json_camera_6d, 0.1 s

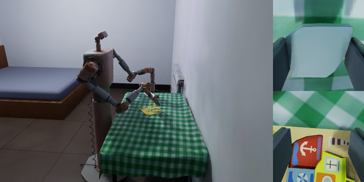R 202 125 1967, 55 61 57, 48 34 -81, 44. L 167 69 2186, 0 99 16, -11 16 -98, 40. Camera 863, 0 -94 -34
{"right": {"position": [0.202, 0.125, 1.967], "rotation": [0.687, -0.719, 0.107, 0.477, 0.335, -0.813], "gripper": 0.044}, "left": {"position": [0.167, 0.069, 2.186], "rotation": [0.994, 0.021, -0.106, -0.108, 0.163, -0.981], "gripper": 0.040}}

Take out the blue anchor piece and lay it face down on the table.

{"right": {"position": [0.204, 0.129, 1.967], "rotation": [0.704, -0.702, 0.110, 0.453, 0.325, -0.830], "gripper": 0.042}, "left": {"position": [0.168, 0.072, 2.190], "rotation": [0.994, 0.021, -0.108, -0.110, 0.205, -0.973], "gripper": 0.036}}
